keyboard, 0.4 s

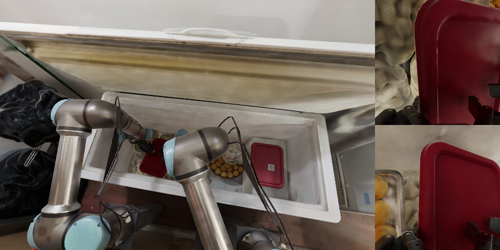R -228 1183 229, -45 85 -28, -86 -32 39, 74. L -344 1204 262, 46 65 -60, 75 -65 -14, 76. Camera 1456, -6 92 38, 100 7 0

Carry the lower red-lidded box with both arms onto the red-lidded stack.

R> d8 r20 i1 q2 x39 L> d7 r19 s2 i1 q1 x40
